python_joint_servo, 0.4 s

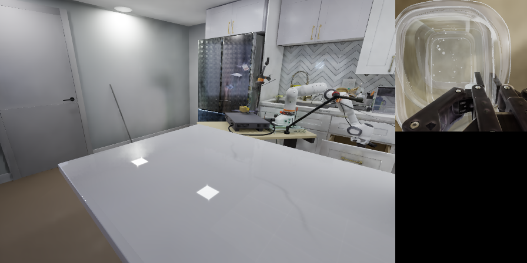R joints -35 74 -7 -79 23 149 122, 479 -427 -396, 1 9 -100, 1 -100 -9, 14. Camera -1255 -1826 404, 13 94 -31, 99 -14 0
arm.servo_j([-0.616, 1.296, -0.123, -1.378, 0.397, 2.601, 2.132])
arm.gripper.move(0.014)

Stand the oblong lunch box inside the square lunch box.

arm.servo_j([-0.621, 1.314, -0.118, -1.362, 0.413, 2.618, 2.108])
arm.gripper.move(0.000)
